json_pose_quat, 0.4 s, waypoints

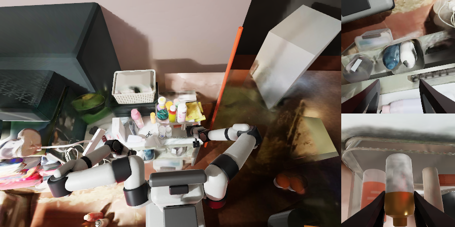R 437 -153 61, 61 5 -79, -9 100 -1, 34. L 250 259 88, 7 -2 -100, 23 97 0, 48. Camera -126 28 1225, 51 -3 -86, -8 -100 -1
{"right": {"position": [0.437, -0.153, 0.061], "rotation": [0.323, -0.044, 0.945, 0.011], "gripper": 0.034}, "left": {"position": [0.250, 0.259, 0.088], "rotation": [0.038, 0.117, 0.992, -0.004], "gripper": 0.048}}

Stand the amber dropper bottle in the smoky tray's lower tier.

{"right": {"position": [0.440, -0.151, 0.061], "rotation": [0.323, -0.043, 0.945, 0.011], "gripper": 0.029}, "left": {"position": [0.250, 0.258, 0.088], "rotation": [0.038, 0.116, 0.992, -0.006], "gripper": 0.047}}
